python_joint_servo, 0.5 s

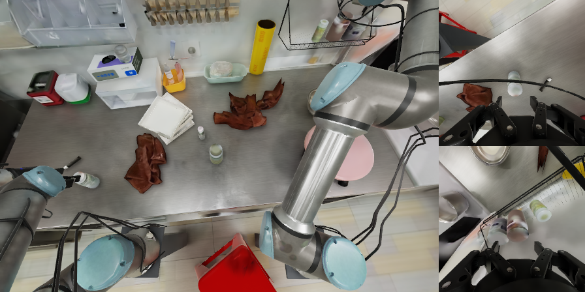R joints 69 -39 29 -112 -95 6, 920 -539 332, 46 -28 -84, 48 87 -2, 87. L joints 129 -108 142 -137 -111 57, 247 552 135, 39 -15 -91, 35 94 0, 70. Camera 77 10 746, 43 1 -90, 1 -100 0
right.servo_j([1.211, -0.678, 0.501, -1.960, -1.665, 0.113])
right.gripper.move(0.087)
left.servo_j([2.250, -1.880, 2.478, -2.397, -1.941, 0.997])
left.gripper.move(0.070)

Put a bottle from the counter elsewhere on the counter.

right.gripper.move(0.088)
left.servo_j([2.263, -1.879, 2.489, -2.411, -1.940, 1.004])
